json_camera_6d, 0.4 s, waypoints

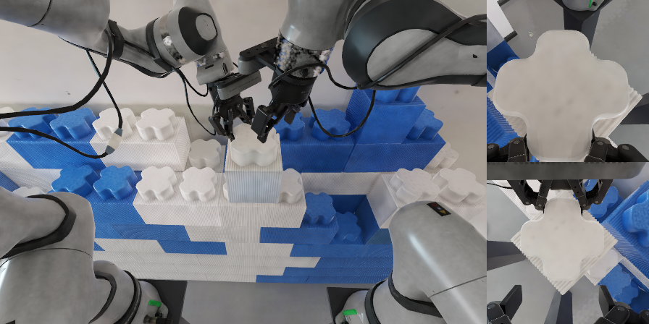R 73 -71 544, -12 56 82, 73 -52 45, 89. L -3 -69 665, 33 84 43, -72 52 -45, 56. Camera 1603, -2 -67 -74
{"right": {"position": [0.073, -0.071, 0.544], "rotation": [-0.676, -0.652, 0.342, 0.727, -0.516, 0.453], "gripper": 0.089}, "left": {"position": [-0.003, -0.069, 0.665], "rotation": [0.603, 0.157, -0.782, -0.724, 0.518, -0.455], "gripper": 0.056}}

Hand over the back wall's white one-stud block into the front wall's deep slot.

{"right": {"position": [0.066, -0.033, 0.597], "rotation": [-0.668, -0.652, 0.359, 0.737, -0.510, 0.444], "gripper": 0.090}, "left": {"position": [-0.002, -0.070, 0.666], "rotation": [0.602, 0.162, -0.782, -0.724, 0.522, -0.451], "gripper": 0.016}}
